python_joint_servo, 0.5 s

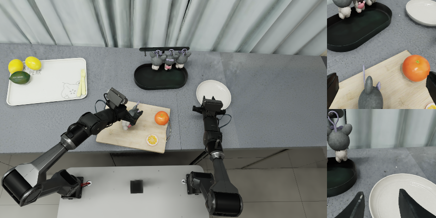R joints -5 63 -32 3 -14 -2, 338 -323 153, 96 -13 -24, -12 -99 6, 30. L joints -42 74 -62 -4 26 -1, 277 26 181, 60 -58 -55, -66 -75 7, 93. Camera -122 -1 984, 43 -12 -89, -4 -99 12
right.servo_j([-0.096, 1.102, -0.550, 0.046, -0.248, -0.043])
right.gripper.move(0.030)
left.servo_j([-0.740, 1.283, -1.085, -0.064, 0.453, -0.010])
left.gripper.move(0.093)

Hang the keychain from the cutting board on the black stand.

left.servo_j([-0.894, 1.473, -1.210, 0.327, 0.866, -0.519])
left.gripper.move(0.095)
